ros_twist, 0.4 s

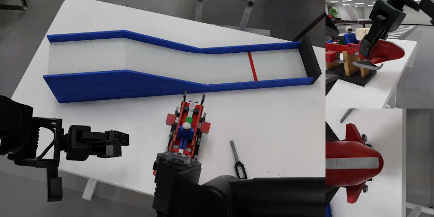R 382 47 103, 51 6 -86, -9 100 1, 59. L 366 185 131, 38 -86 -35, -17 30 -94, 61. Camera 151 7 853, 42 15 -90, 33 -94 0

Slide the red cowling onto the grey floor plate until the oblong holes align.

right_twist: {linear: {x: 0.009, y: 0.001, z: 0.000}, angular: {x: 0.00, y: 0.00, z: 0.00}}
right_gripper: {position: 0.018}
left_twist: {linear: {x: 0.000, y: 0.000, z: 0.000}, angular: {x: 0.00, y: 0.00, z: 0.00}}
left_gripper: {position: 0.061}
